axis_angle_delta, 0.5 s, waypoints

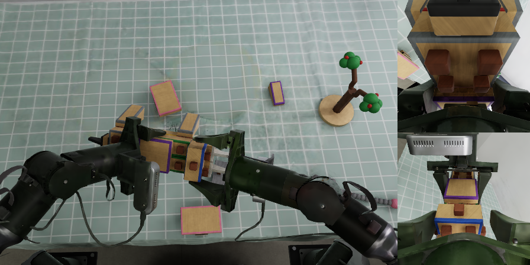R 187 -18 271, 41 83 -38, 79 -12 60, 78. L 223 63 231, 40 -60 -69, 79 -15 59, 63. Camera 3 -12 856, 38 -1 -93, -3 -100 0

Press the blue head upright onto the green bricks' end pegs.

right position: -1.7 -1.2 1.9; rotation: -0.33 -0.83 0.45 1.7; gripper: 9.2
left position: 0.8 -0.2 0.9; rotation: -0.55 0.55 0.63 11.1; gripper: 2.2
